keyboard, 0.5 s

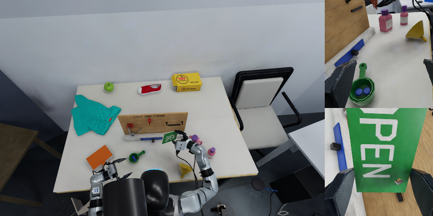R 65 991 448, -74 29 61, 24 -74 63, 63. L -201 1031 284, 88 14 45, 44 10 -89, 80. Camera 1177, -1 84 55, 100 1 0

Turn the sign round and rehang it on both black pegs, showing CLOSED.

R> a24 r4 s24 k10 q13 j11 x11 L> d28 r28 w12 i4 e8 l5
